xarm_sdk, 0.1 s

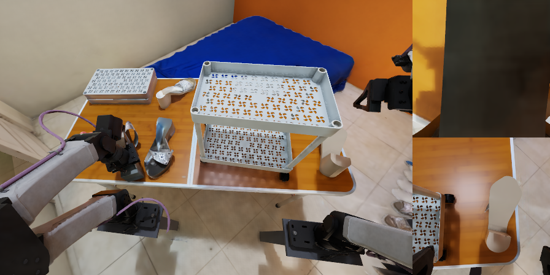R 281 -358 298, 46 0 -89, -2 -100 -1, 90. L 175 361 44, 19 15 -97, 53 -84 -3, 44. Camera -28 11 620, 50 10 -86, 11 -99 -5
right.set_servo_cartesian([280.9, -358.0, 298.4, -179.7, -27.6, -1.2])
right.set_gripper_position(850)
left.set_servo_cartesian([174.5, 360.9, 44.5, -178.3, -14.1, 31.9])
left.set_gripper_position(422)

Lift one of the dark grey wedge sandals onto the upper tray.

left.set_servo_cartesian([175.7, 360.3, 94.5, -178.6, -14.6, 32.0])
left.set_gripper_position(0)
